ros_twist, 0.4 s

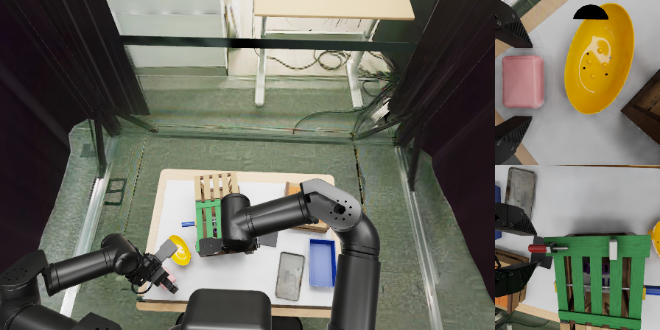R 350 -37 207, 25 -12 -96, 96 16 23, 44. L 236 284 9, 1 -1 -100, -64 -77 0, 101. Camera 65 -44 1292, 47 2 -88, 4 -100 0

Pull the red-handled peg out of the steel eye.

right_twist: {linear: {x: 0.018, y: -0.006, z: -0.066}, angular: {x: -0.11, y: 0.02, z: -0.02}}
right_gripper: {position: 0.032}
left_twist: {linear: {x: 0.000, y: 0.000, z: 0.000}, angular: {x: 0.00, y: 0.00, z: 0.00}}
left_gripper: {position: 0.100}
